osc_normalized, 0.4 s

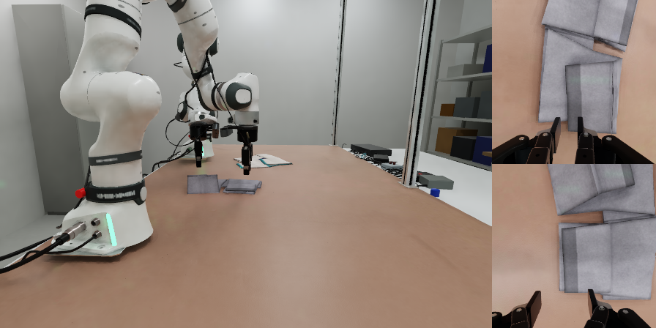R 297 -131 90, 0 1 -100, 8 100 1, 60. L 82 5 86, 7 -43 -90, 15 -89 43, 23. Camera 331 -1159 340, -4 98 -21, 100 4 0

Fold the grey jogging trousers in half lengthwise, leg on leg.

[-0.010, -0.007, -0.160, -0.001, -0.003, 0.008, 0.10, 0.008, -0.048, -0.140, -0.037, -0.009, 0.001, 0.47]
